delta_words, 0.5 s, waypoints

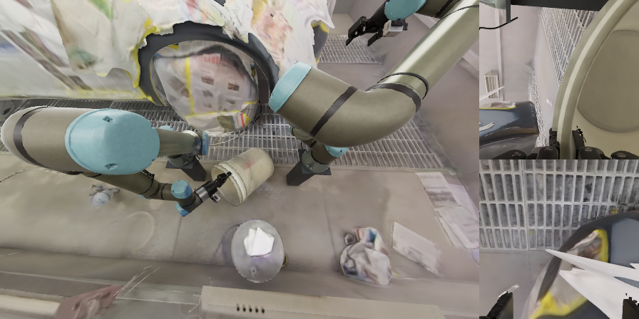R 502 321 704, 2 88 48, -100 0 5, 88. L -82 764 263, 70 28 66, -22 96 -17, 12. Camera 1147, -2 90 43, 100 2 0

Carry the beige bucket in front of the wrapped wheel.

L left 50 down 42 near 38 tipaway 6 tipright 7 close 12
